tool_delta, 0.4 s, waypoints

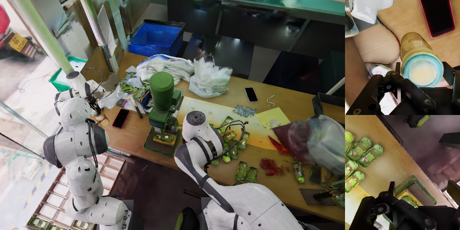R 77 912 334, 0 100 0, -85 0 -53, 88. L -527 1071 689, 0 100 0, 78 0 -62, 70. Camera 1263, -1 86 52, 100 1 0

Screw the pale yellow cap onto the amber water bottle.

R500500500500500500501 L500500500500500500518
